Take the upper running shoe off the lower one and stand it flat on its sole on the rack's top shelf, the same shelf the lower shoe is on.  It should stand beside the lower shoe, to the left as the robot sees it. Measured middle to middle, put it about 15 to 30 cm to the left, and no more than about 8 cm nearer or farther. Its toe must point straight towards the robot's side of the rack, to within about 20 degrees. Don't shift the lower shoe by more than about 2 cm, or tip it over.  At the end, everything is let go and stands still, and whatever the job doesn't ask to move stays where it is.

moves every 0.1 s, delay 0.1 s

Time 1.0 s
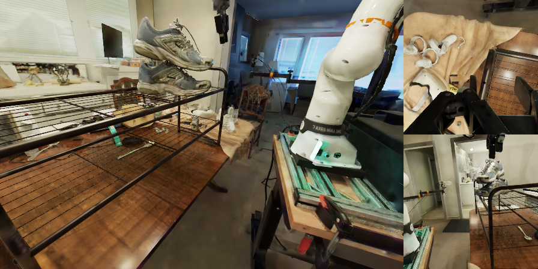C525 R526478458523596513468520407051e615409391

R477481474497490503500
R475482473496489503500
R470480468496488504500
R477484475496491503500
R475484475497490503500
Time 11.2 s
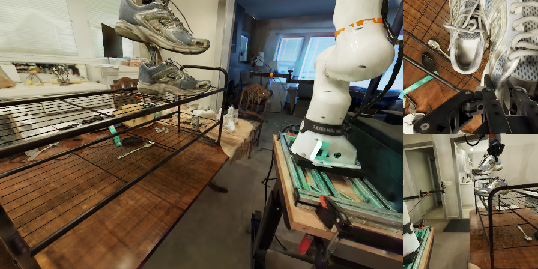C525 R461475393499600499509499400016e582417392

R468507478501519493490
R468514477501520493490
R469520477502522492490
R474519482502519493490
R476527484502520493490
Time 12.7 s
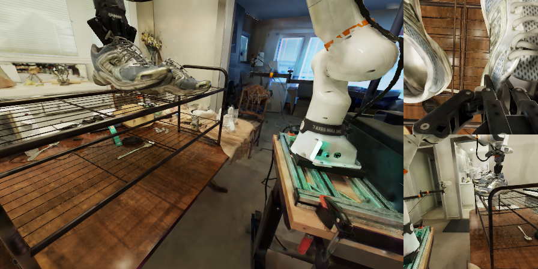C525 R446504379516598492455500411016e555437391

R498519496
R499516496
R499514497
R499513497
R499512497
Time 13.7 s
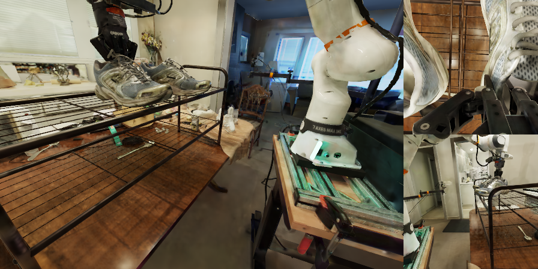C525 R446513379516598492454501411016e554437391

R498502497
R498502497
R498502497
R498502497
R498502497
R499503497
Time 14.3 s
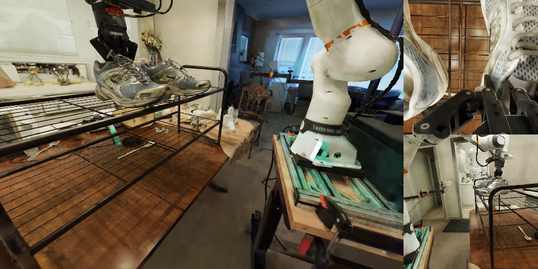C525 R446514379516598493452501412016e554437391

R499503497
R498503498
R498503498
R498503498500500500535
R498503498500500500535
R498503498500500500535
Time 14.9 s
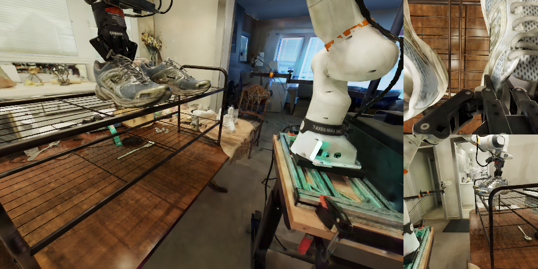C525 R446514379516598493452502412021e554437390

R499502500500500500525
R499501502500500500515
R499500504500500500506
R499499503
R499499503
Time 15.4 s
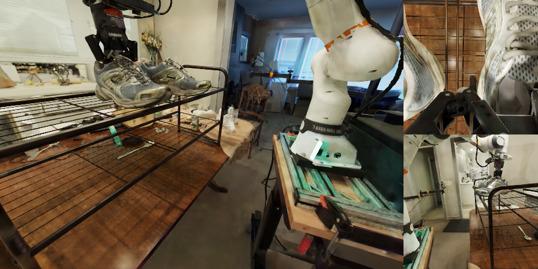C525 R445514378516598493452502412051e554438390

R500499502
hold
hold
hold
hold
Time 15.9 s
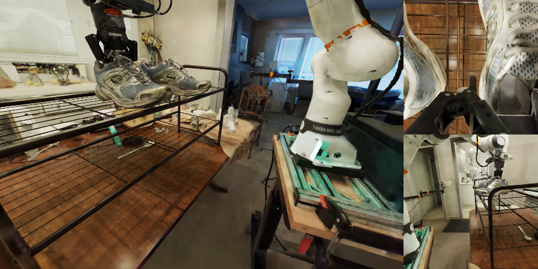C525 R445514378516598493452502412051e554438390

R501484500
R501469499
R504451499
R507438498
R512432497
R516430496
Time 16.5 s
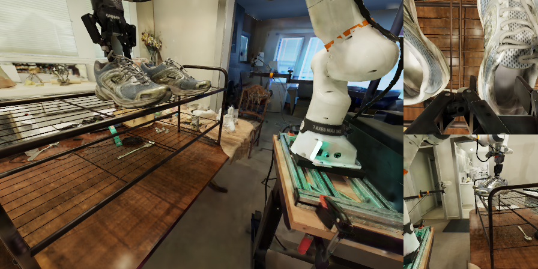C525 R445502379516599493452501412051e554437390

R514450496
R511471496
R507489496
R506498497
R506500497
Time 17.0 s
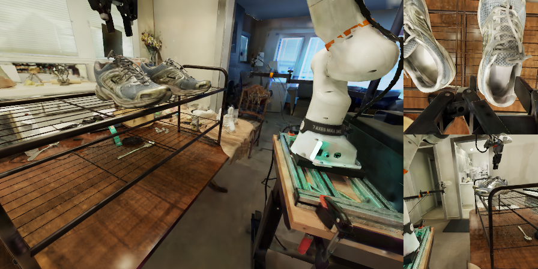C525 R447487378515599492453500412051e555437390

R505500497
R504500497
R503499498
R502499499
hold
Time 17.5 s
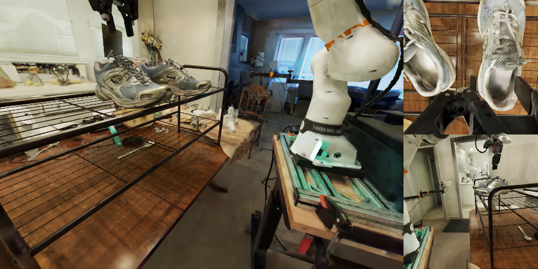C525 R449487377516598493452501412051e555437390

hold
hold
hold
hold
hold
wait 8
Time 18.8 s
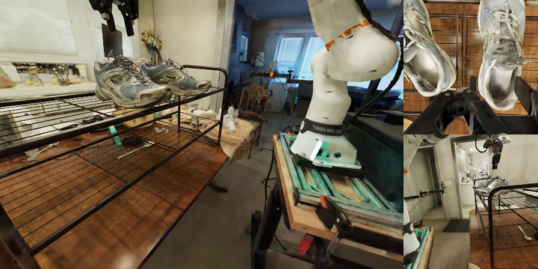C525 R449486377516598493452501412051e555437390

hold
hold
hold
hold
hold
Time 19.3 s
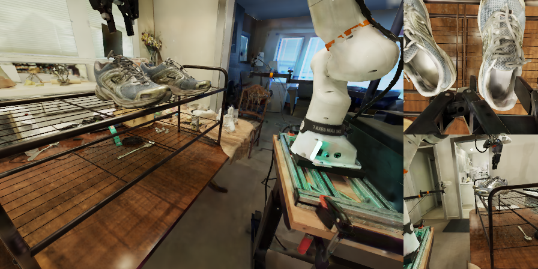C525 R449486377516598493452502412051e555437390

hold
hold
hold
hold
hold
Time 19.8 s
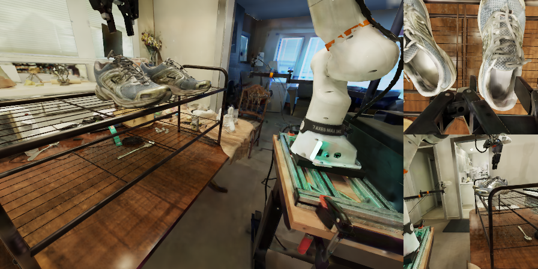C525 R449486377516598493452502412051e555437390

done
